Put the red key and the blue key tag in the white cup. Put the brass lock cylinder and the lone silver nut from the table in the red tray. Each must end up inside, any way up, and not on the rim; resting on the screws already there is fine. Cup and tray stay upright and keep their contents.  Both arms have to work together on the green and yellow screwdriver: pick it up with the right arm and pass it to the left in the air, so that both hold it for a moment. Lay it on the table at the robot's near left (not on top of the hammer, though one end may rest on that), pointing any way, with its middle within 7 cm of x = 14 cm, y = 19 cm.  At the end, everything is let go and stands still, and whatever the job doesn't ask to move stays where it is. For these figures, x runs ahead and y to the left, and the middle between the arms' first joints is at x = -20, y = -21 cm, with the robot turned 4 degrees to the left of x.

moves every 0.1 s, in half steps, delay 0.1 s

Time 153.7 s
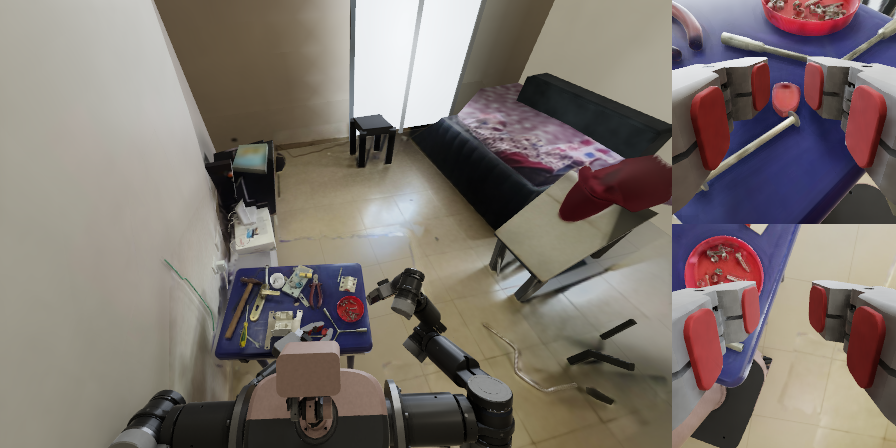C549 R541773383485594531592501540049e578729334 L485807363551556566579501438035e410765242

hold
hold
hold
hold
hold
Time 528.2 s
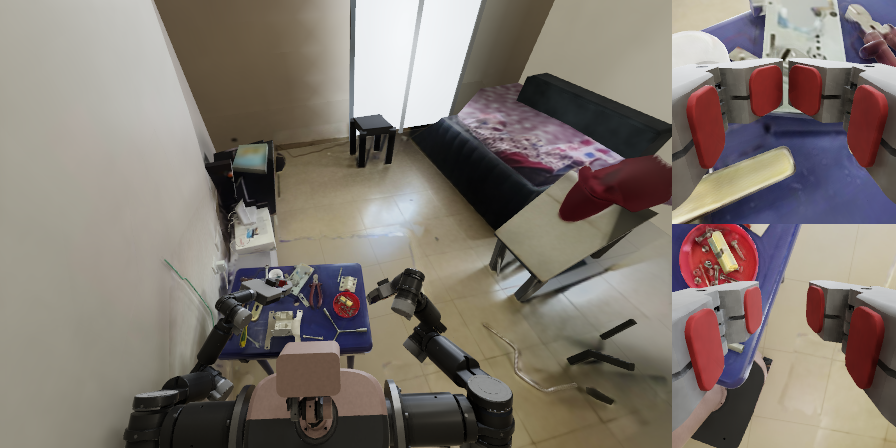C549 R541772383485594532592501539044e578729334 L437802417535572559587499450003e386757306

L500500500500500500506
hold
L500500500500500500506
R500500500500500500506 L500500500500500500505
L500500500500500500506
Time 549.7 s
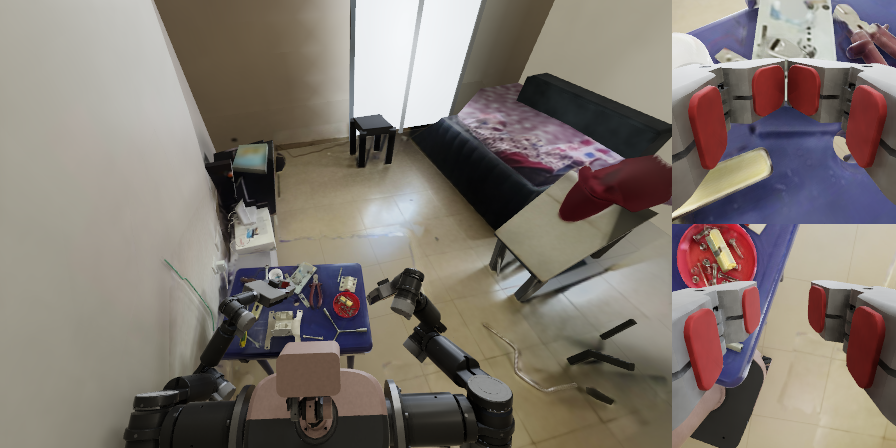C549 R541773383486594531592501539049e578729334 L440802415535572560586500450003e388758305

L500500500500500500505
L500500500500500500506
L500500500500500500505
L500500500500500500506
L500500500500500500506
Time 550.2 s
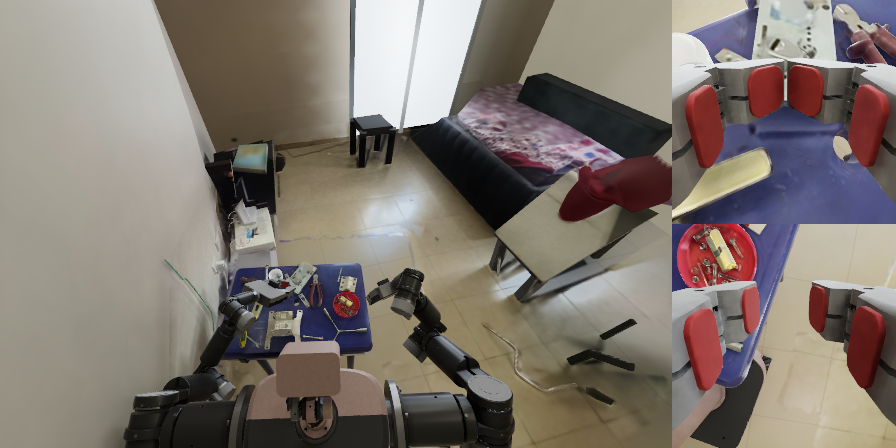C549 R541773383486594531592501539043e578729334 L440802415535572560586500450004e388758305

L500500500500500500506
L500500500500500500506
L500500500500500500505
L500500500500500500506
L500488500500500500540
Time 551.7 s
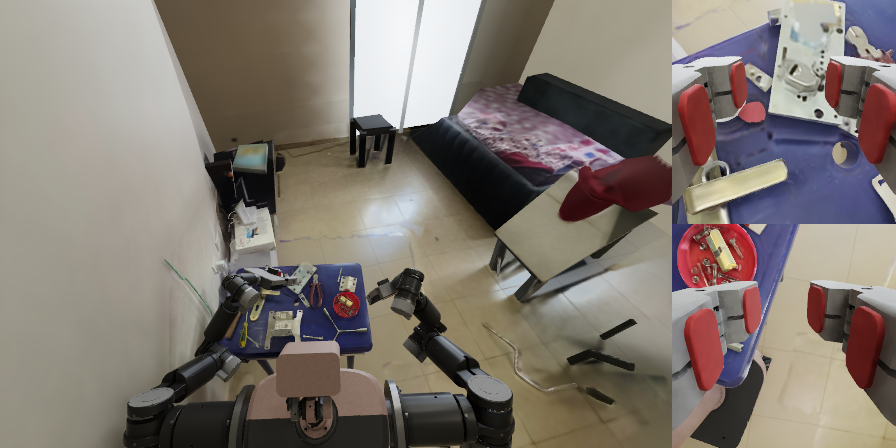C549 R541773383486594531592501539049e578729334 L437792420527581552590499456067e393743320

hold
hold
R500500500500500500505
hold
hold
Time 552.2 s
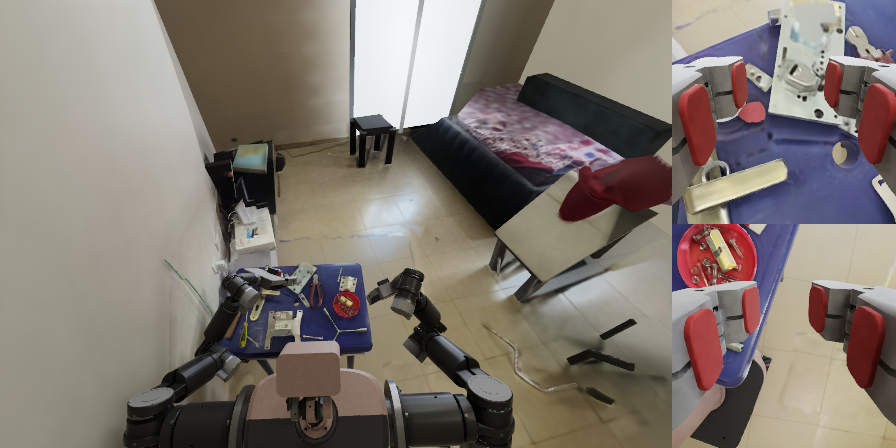C549 R541773383486594531592501539042e578729334 L437792420527581552590499456071e393743320

R500500500500500500505
L500500500500500500506
hold
hold
L500500500500500500507
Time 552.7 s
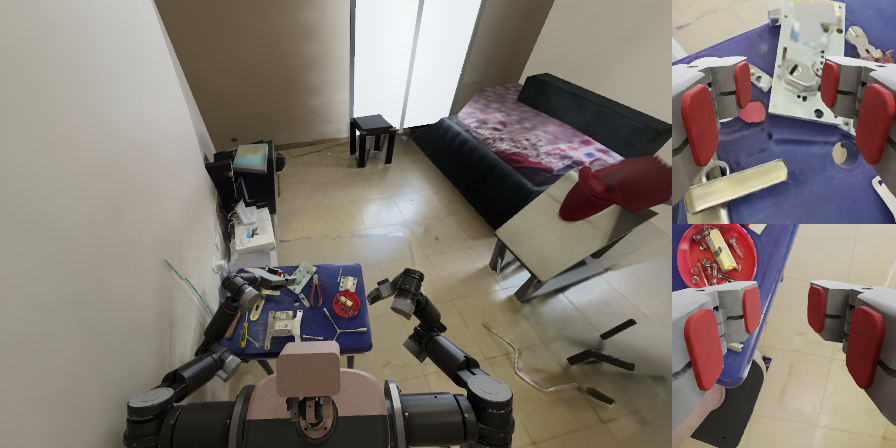C549 R541773383486594531592501539048e578729334 L437792420527581552590499456073e393743320

hold
hold
R500500500500500500505 L500500500500500500505
hold
hold
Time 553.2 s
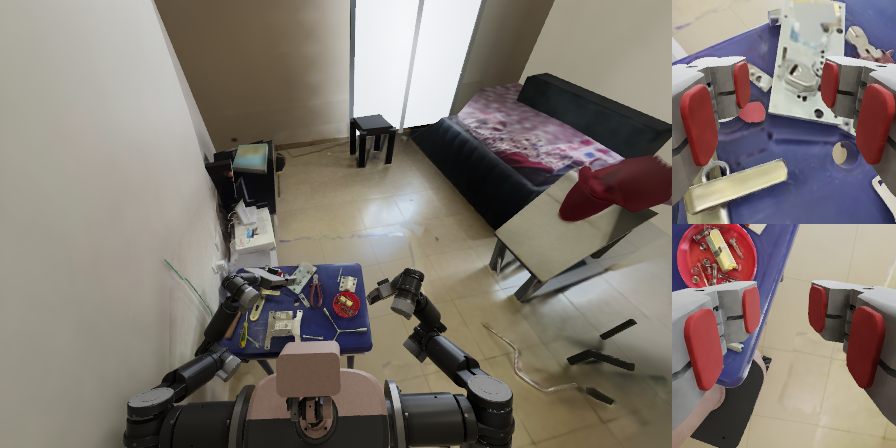C549 R541773383486594531592501539042e578729334 L437792420527581552590499456071e393743320

R500500500500500500505
hold
hold
hold
hold
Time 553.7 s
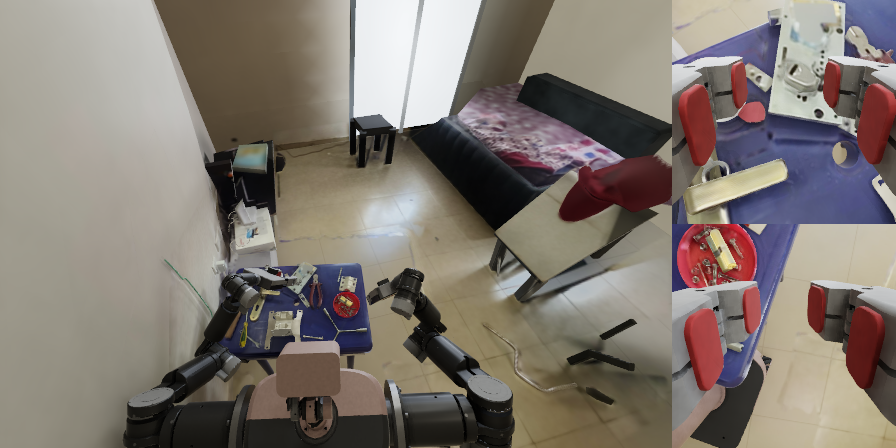C549 R541773383486594531592501539047e578729334 L437792420527581552590499456068e393743320

L500500500500500500506
hold
R500500500500500500505
L500500500500500500507
hold
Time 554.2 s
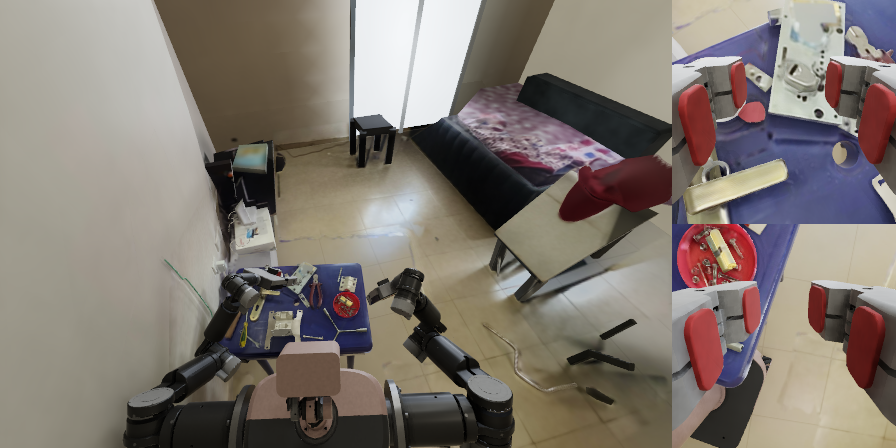C549 R541773383486594531592501539045e578729334 L437792420527581552590499456070e393743320

R500500500501500502505
L500500500500500500505
hold
hold
hold
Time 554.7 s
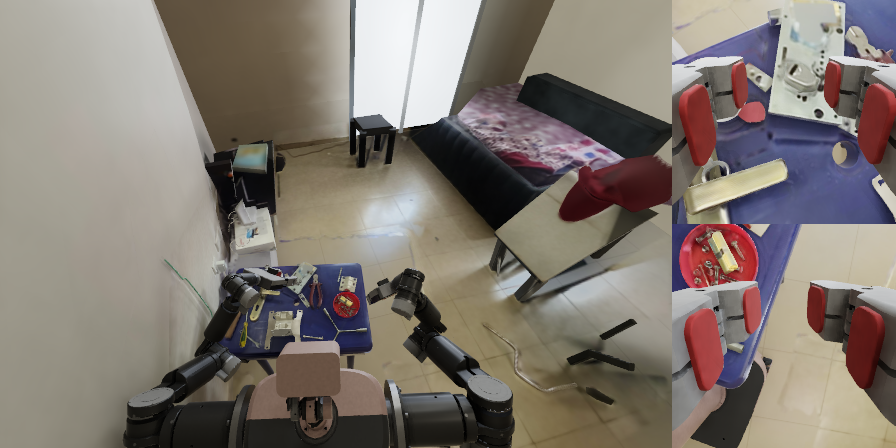C549 R541772383485594532592501540048e578729334 L437792420527581552590499456072e393743320

hold
L500500500500500500506
R500500500500500500505
hold
L500500500500500500507
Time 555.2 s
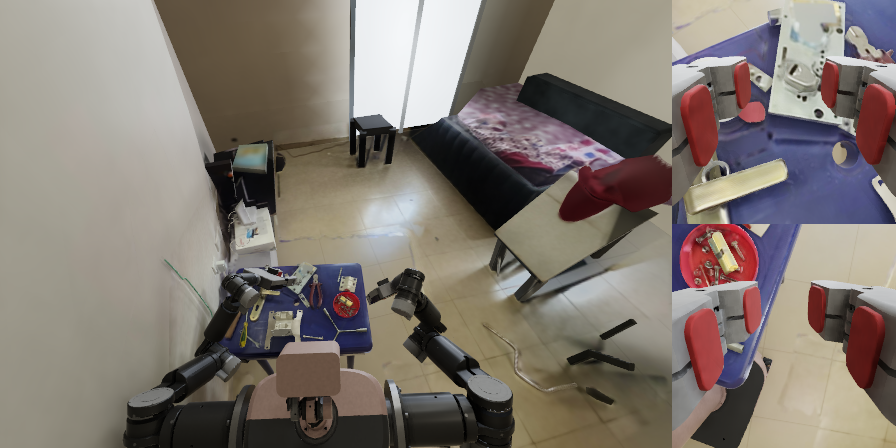C549 R541772383485594532592501540042e578729334 L438792420527581552590499456073e393743320

R500500500500500500506
hold
L500500500500500500506
hold
hold
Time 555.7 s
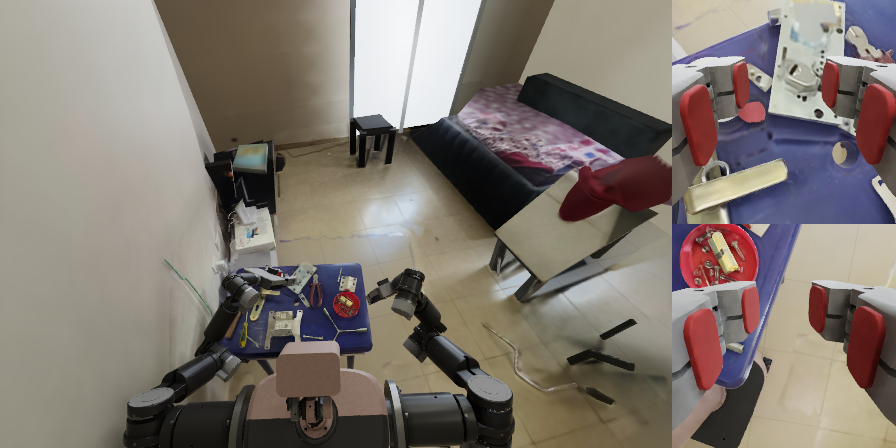C549 R541772383485594532592501540048e578729334 L438792420527581552590499456070e393743320

hold
hold
hold
hold
hold
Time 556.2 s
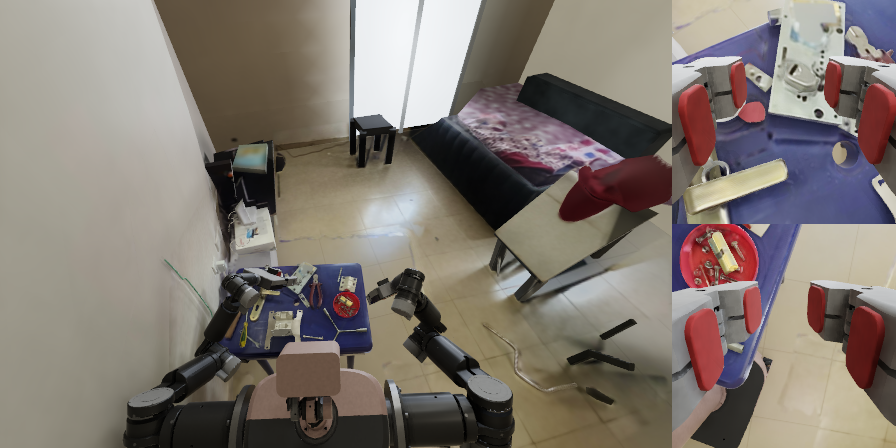C549 R541772383485594532592501540045e578729334 L438792420527581552590499456069e393743320

R500500500500500500505 L500500500500500500505
hold
hold
R500500500500500500505 L500500500500500500506
hold
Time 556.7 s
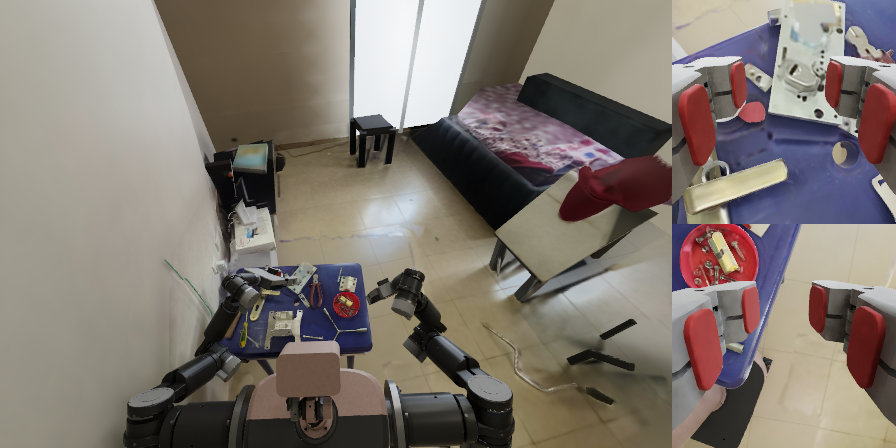C549 R541772383485594532592501540048e578729334 L438792420527581552590499456069e393743320

hold
L500500500500500500506
hold
hold
L500500500500500500505
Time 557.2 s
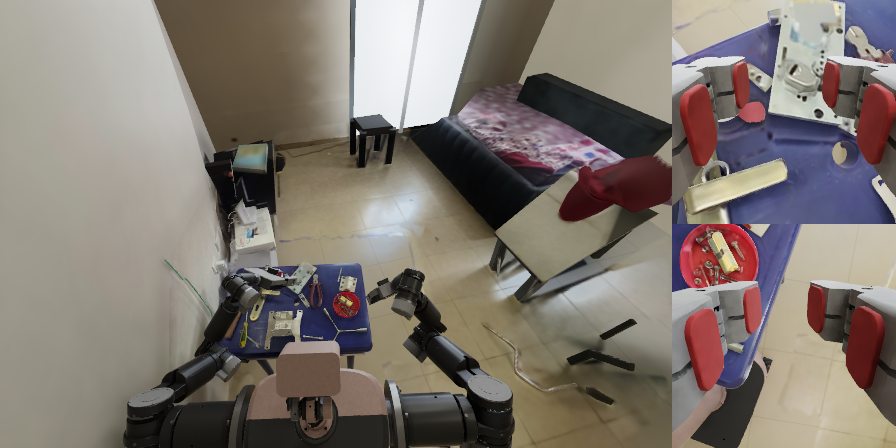C549 R541772383485594532592501540044e578729334 L438792420527581552590499456071e393743320

R500500500500500500505
hold
hold
hold
L500500500500500500505
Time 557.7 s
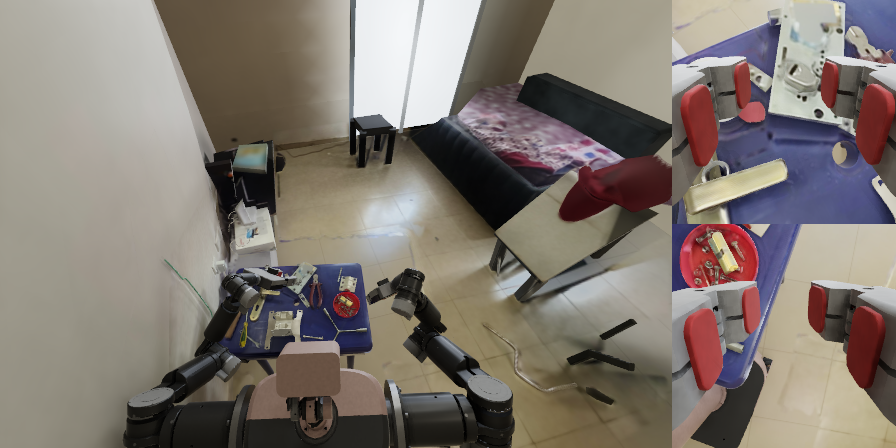C549 R541772383485594532592501540048e578729334 L438792420527581552590499456069e393743320

hold
hold
R500500500500500500505 L500500500500500500506
hold
hold
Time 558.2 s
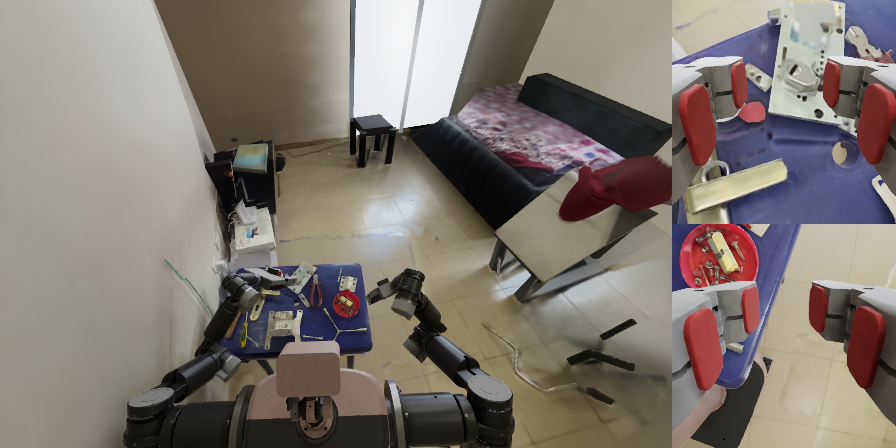C549 R541772383485594532592501540043e578729334 L438792420527581552590499456066e393743320

L500500500500500500507
hold
hold
L500500500500500500505
hold
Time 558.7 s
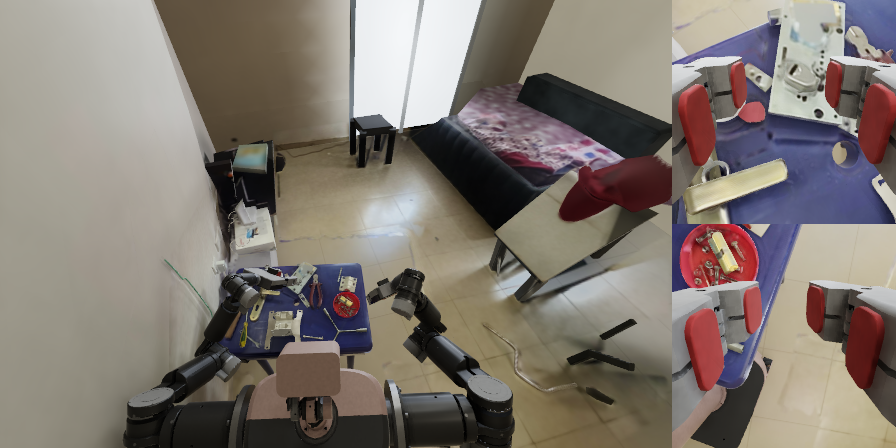C549 R541772383485594532592501540048e578729334 L438792420527581552590499456066e393743320

hold
hold
R500500500500500500505
L500500500500500500505
hold
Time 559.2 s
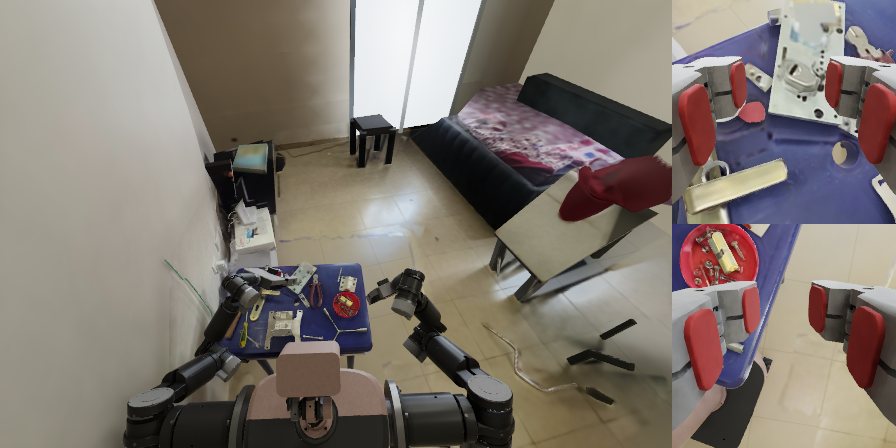C549 R541772383485594532592501540043e578729334 L438792420527581552590499456070e393743320

hold
L500500500500500500507
L490498507500494500522
L477496515498488501525
L459498525498480501508
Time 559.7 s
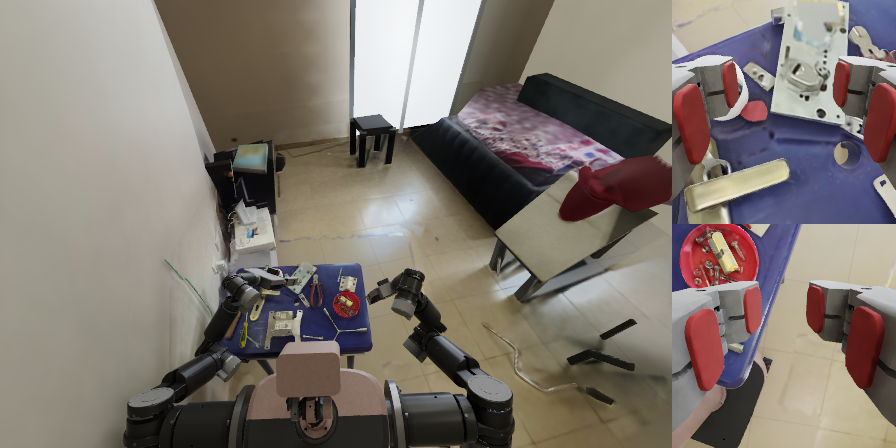C549 R541772383485594532592501540048e578729334 L435792421525582552591498459095e393742321

L450500534498474501500
L446506535497472503505
R500500500500500500506 L446510535497472503500
L458510527498478501500
L470510518498484501500
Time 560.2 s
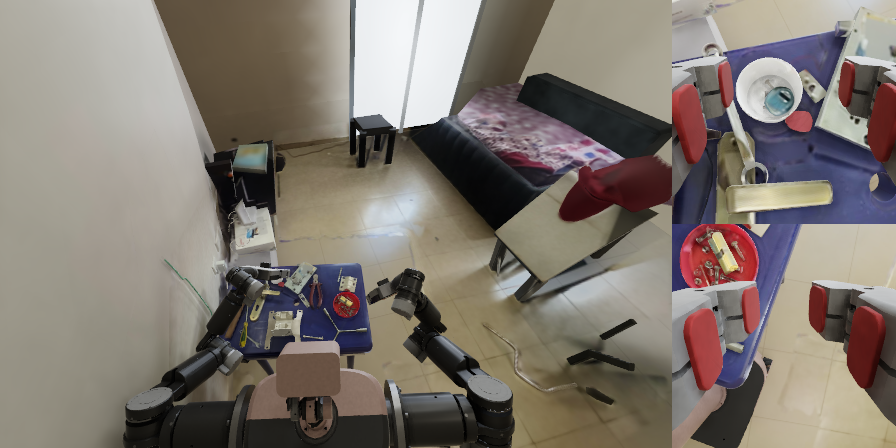C549 R541772383485594532592501540043e578729334 L422794429511583555598499483093e395738324

L486506508498492501500
L497502503
hold
L500500500500500500505
hold
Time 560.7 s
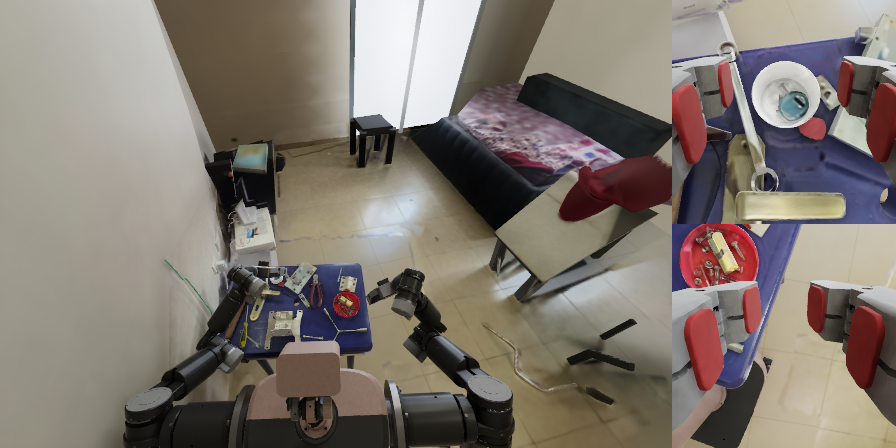C549 R541772383485594532592501540047e578729334 L420794430508584554599499486092e395737324

hold
hold
R500500500500500500505
hold
hold
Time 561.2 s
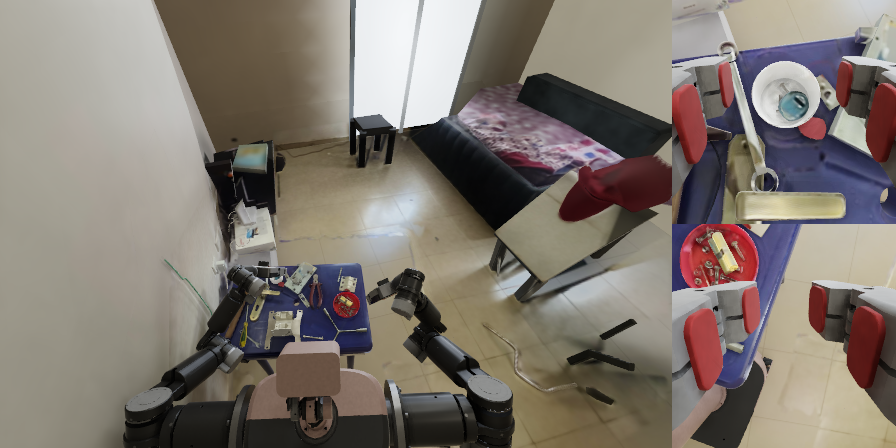C549 R541772383485594532592501540045e578729334 L420794430508584554599499486094e395737324

R500500500500500500505
hold
L500500500500500500505
hold
L500500500500500500505
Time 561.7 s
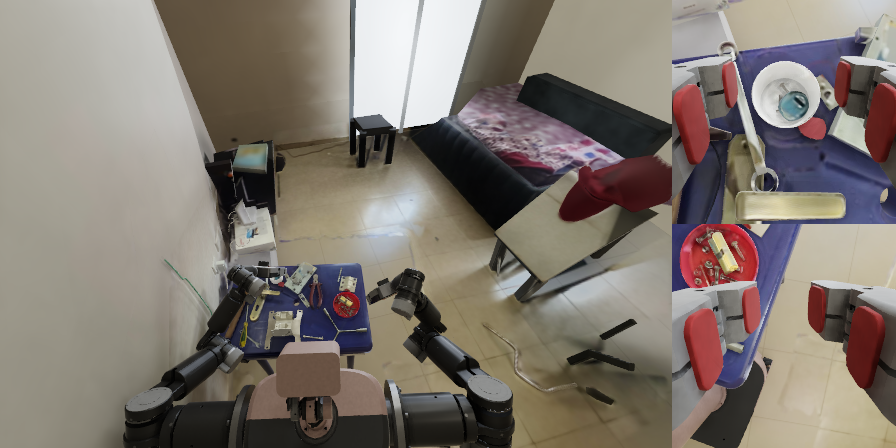C549 R541772383485594532592501540049e578729334 L420794430508584554599499486095e395737324

hold
hold
R500500500500500500505
hold
hold
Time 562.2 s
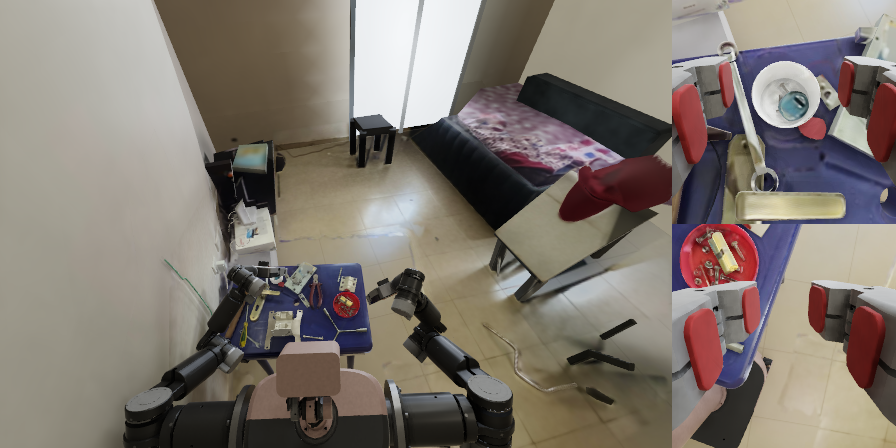C549 R541772383485594532592501540043e578729334 L420794430508584554599499486093e395737324

R500500500500500500505
L500500500500500500505
hold
L500500500500500500505
hold
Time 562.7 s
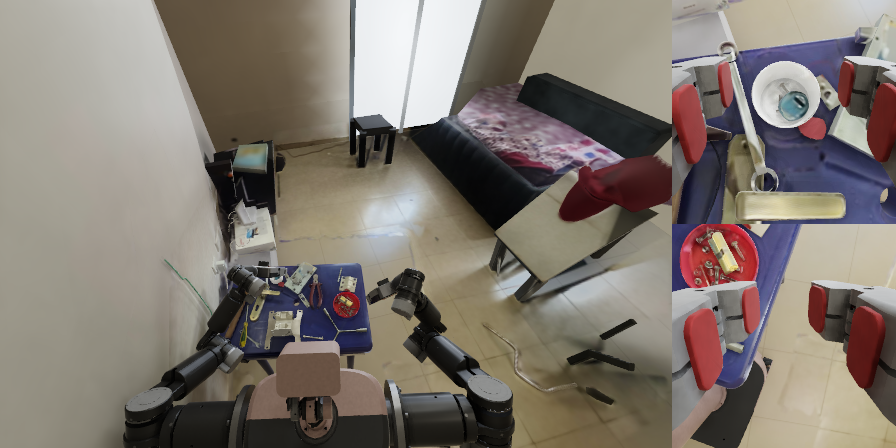C549 R541772383485594532592501540048e578729334 L420794430508584554599499486092e395737324

hold
hold
R500500500500500500505
hold
hold
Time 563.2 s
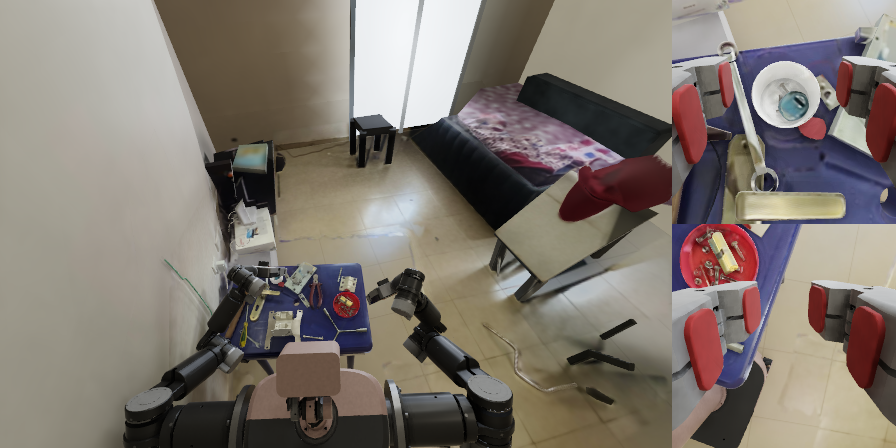C549 R541772383485594532592501540043e578729334 L420794430508584554599499486091e395737324

R500500500500500500505 L500498500502500499505
hold
L500502500500500500505
hold
hold
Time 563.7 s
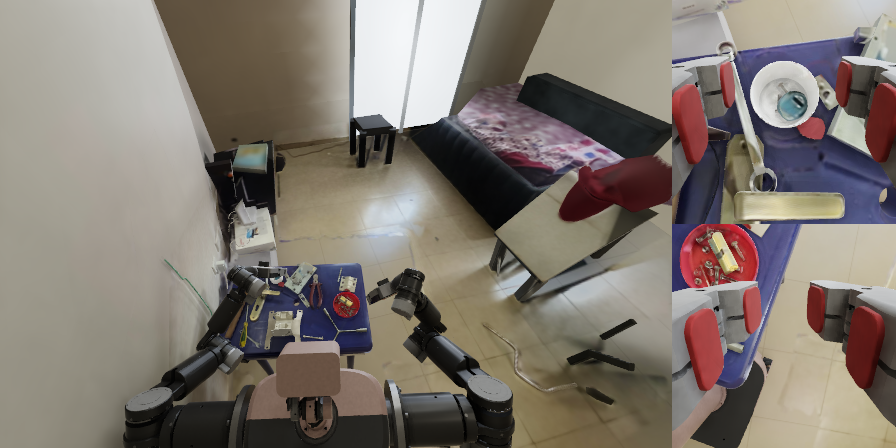C549 R541772383485594532592501540048e578729334 L420794430508583555599499486096e395737324

hold
hold
R500500500498500501505
hold
L500500500500500500506
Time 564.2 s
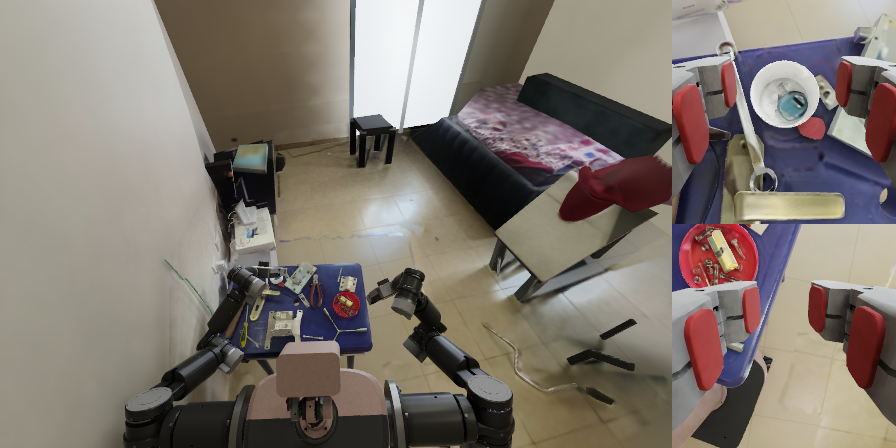C549 R541773383485594531592501539043e578729334 L420794430509583555599499486095e395737324

R500500500500500500505
hold
hold
hold
hold
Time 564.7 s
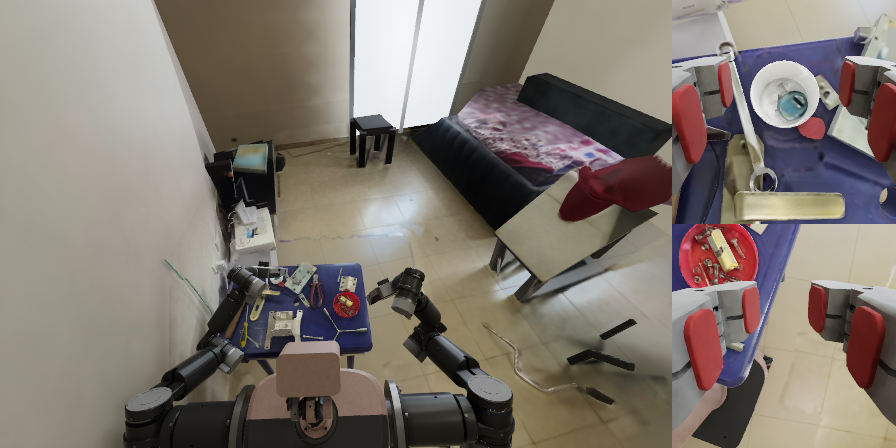C549 R541773383485594531592501539049e578729334 L420794430509583555599499486092e395737324

hold
hold
hold
hold
hold
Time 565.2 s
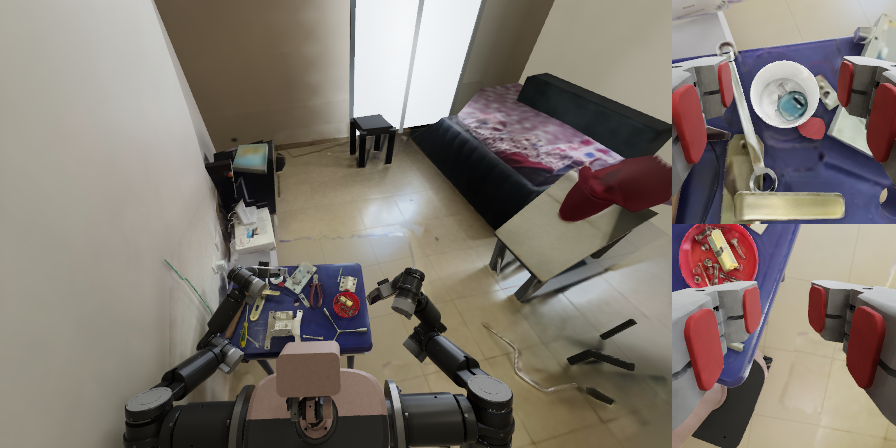C549 R541773383485594531592501539045e578729334 L420794430509583555599499486092e395737324

R500500500500500500506 L500500500500500500506
hold
hold
hold
hold
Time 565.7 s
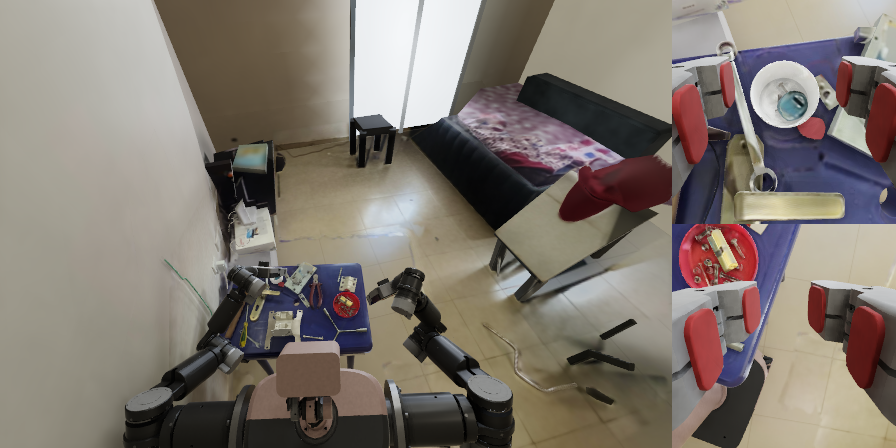C549 R541773383485594531592501539048e578729334 L420794430509583555599499486094e395737324

L500502500
L500504500
R500500500500500500505 L500506500
L500506500
L500504500500500500506
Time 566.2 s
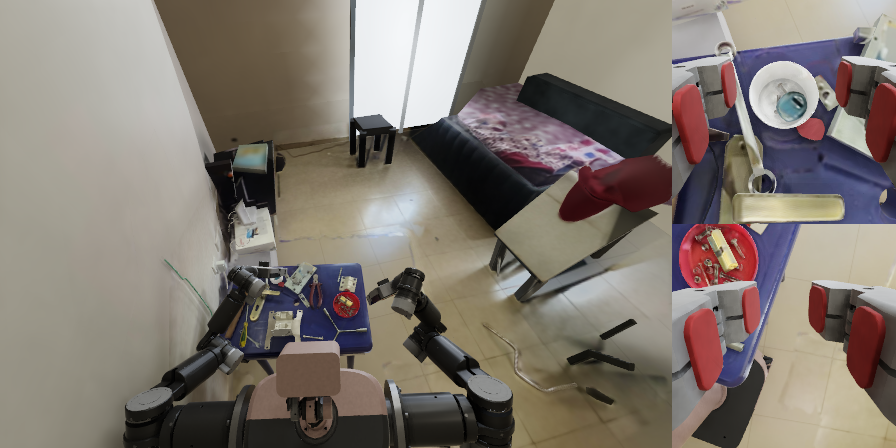C549 R541773383485594531592501539042e578729334 L421795431509583555599499486095e395738324

R500500500500500500505 L500504500
L500506500500500500505
L500506500
L500506500
L502504499
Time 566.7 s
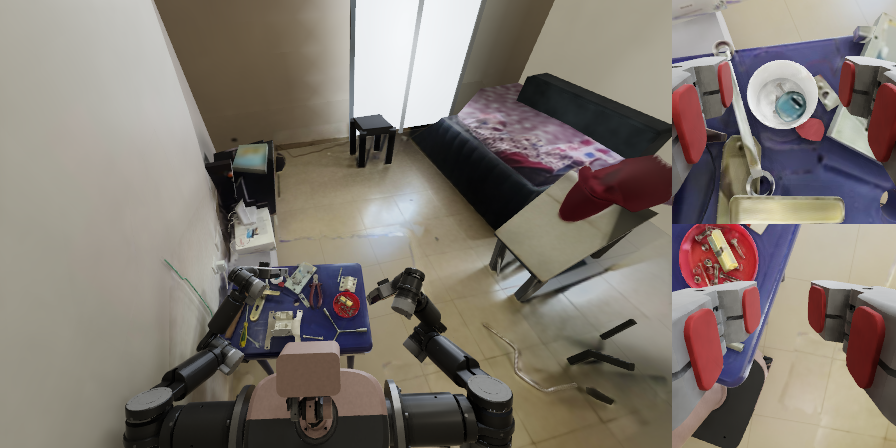C549 R541773383485594531592501539049e578729334 L421796431509583555599498486092e395738323

L502504499
L500506500
L500506500
L500506500500500500505
L500506500
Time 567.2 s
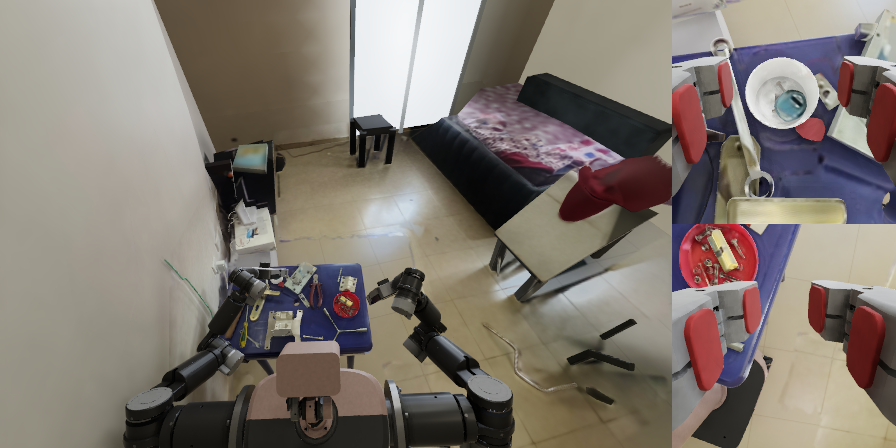C549 R541773383485594531592501539045e578729334 L421797431509583555599499486092e395739323

R500500500500500500505 L500504500500500500505
L500504500
L500506500
L502506499
L500504500
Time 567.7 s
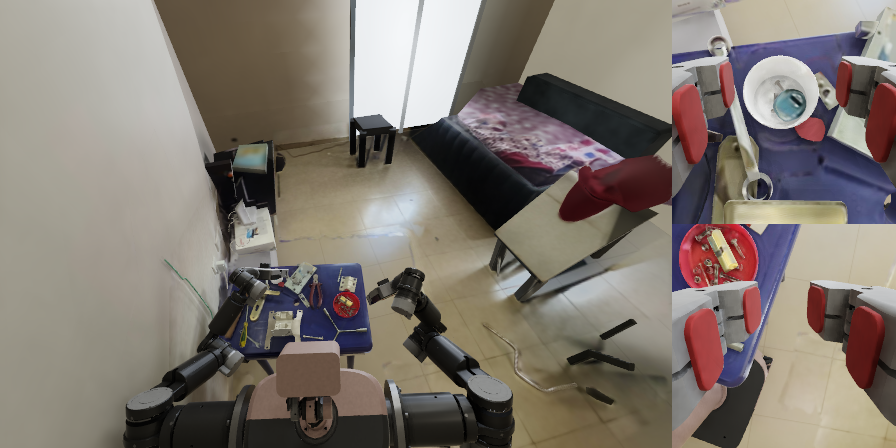C549 R541773383485594531592501539048e578729334 L421798431509583555599498486093e395739323

L500504500
L500506500
R500500500500500500506 L500506500500500500506
L502504499
L502506499
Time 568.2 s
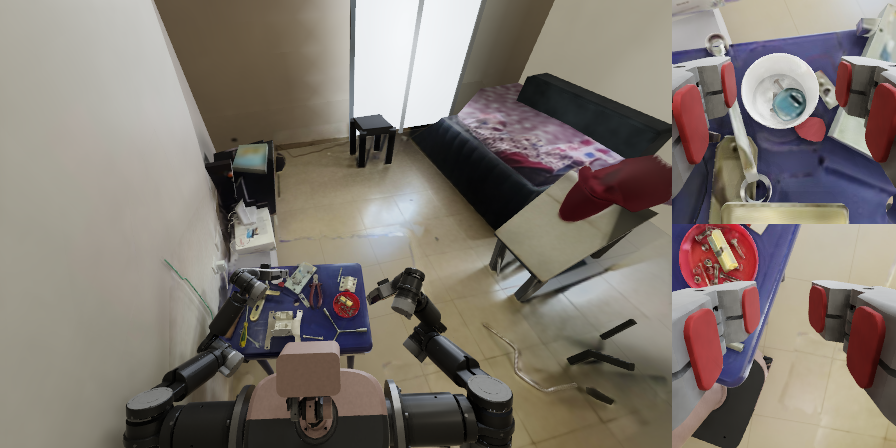C549 R541773383485594531592501539043e578729334 L422799431509583555599498486096e396740322

L500504500
hold
hold
hold
hold
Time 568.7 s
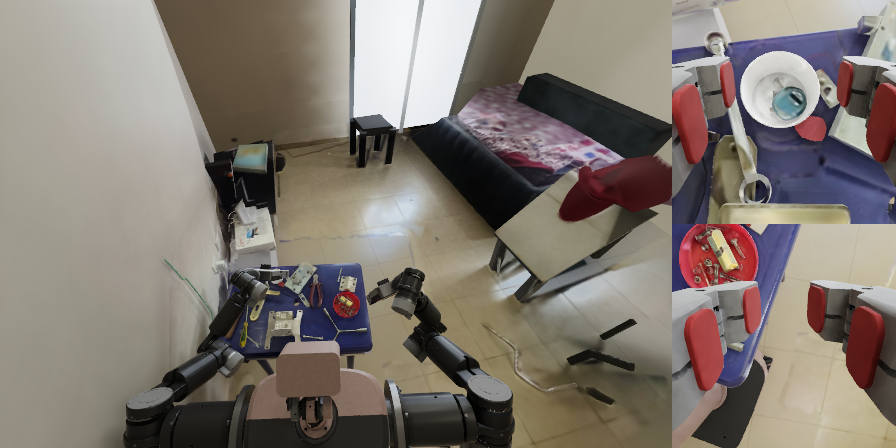C549 R541773383485594531592501539049e578729334 L422800431509583555599498486094e396740322

hold
L500502500500500500506
hold
hold
hold
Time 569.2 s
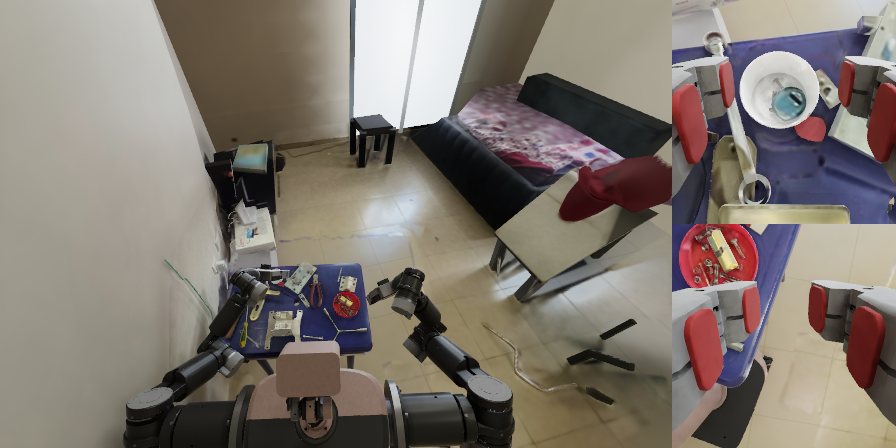C549 R541773383485594531592501539045e578729334 L422800431509583555599498486094e396740322

R500500500500502500505
hold
hold
hold
hold
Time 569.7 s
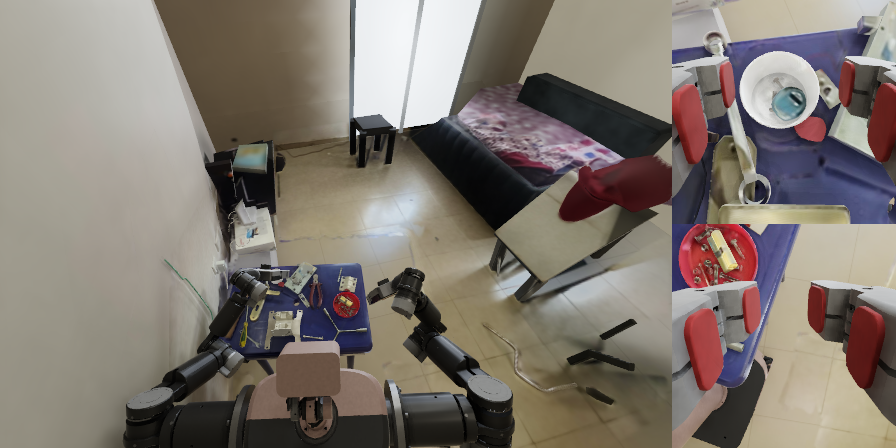C549 R541773383485594531592502539048e578729334 L422800431509583555599498486093e396740322

L500500500500500500480
L500500500498500501479
R500500500500500500505
L500498500500500500505
hold
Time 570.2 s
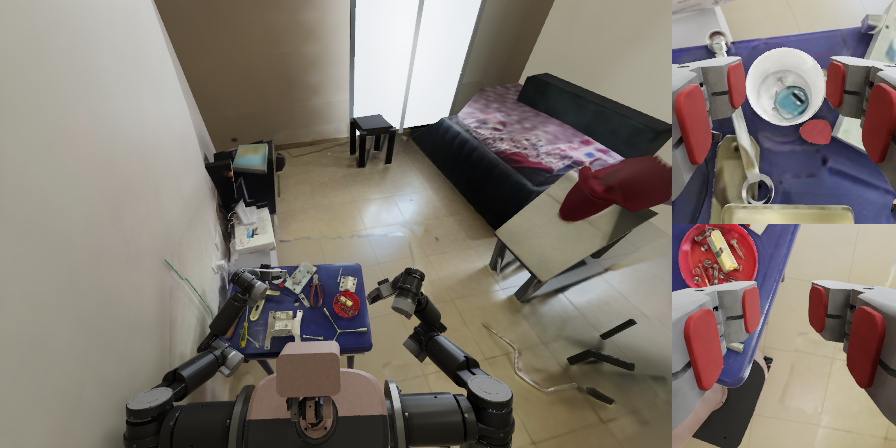C549 R541773383485594531592502539045e578729334 L421800431509583555599499486072e396740322

hold
hold
hold
hold
R500500500500500500505
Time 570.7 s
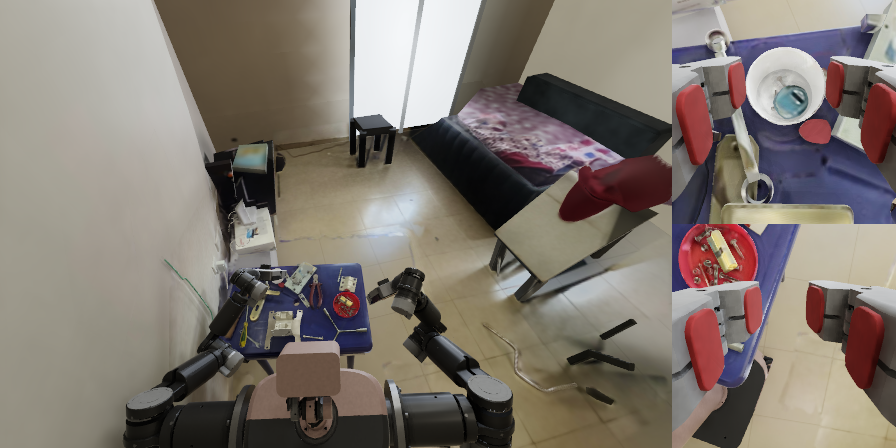C549 R541773383485594531592502539048e578729334 L421800431509583555599499486072e396740322

hold
hold
R500500500500500500505
hold
hold
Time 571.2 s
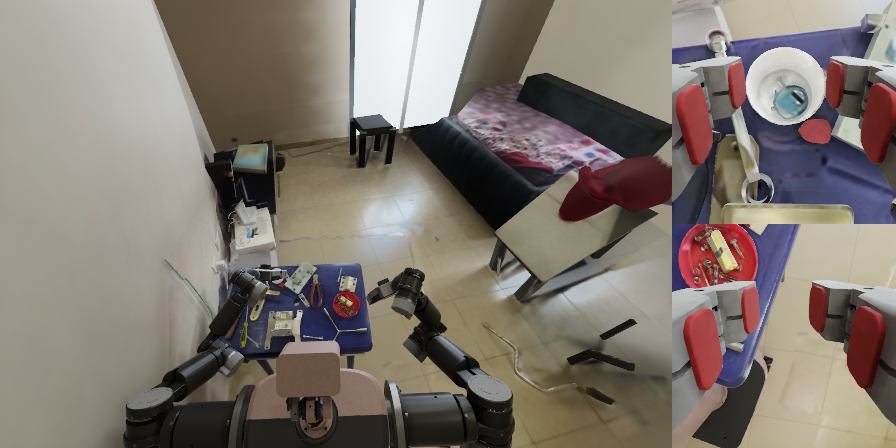C549 R541773383485594531592502539044e578729334 L421800431509583555599499486072e396740322

hold
hold
hold
hold
R500500500500500500505
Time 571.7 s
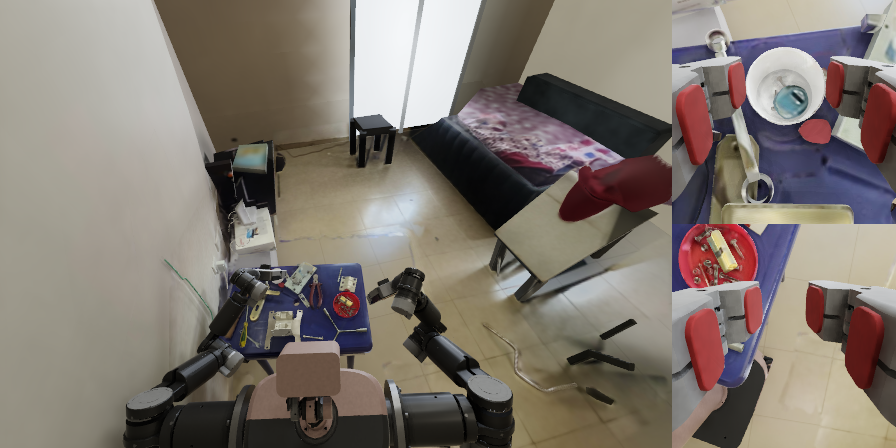C549 R541773383485594531592502539049e578729334 L421800431509583555599499486072e396740322

hold
hold
R500500500500500500505
hold
hold
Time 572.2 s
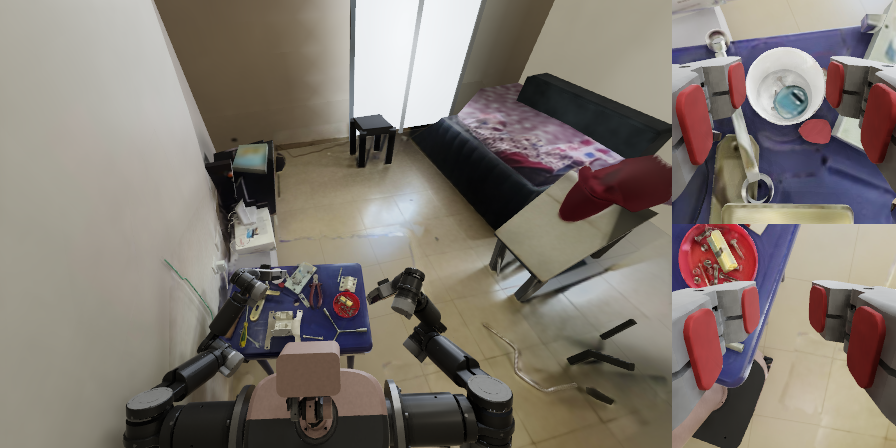C549 R541773383485594531592502539044e578729334 L421800431509583555599499486072e396740322

hold
hold
hold
hold
hold
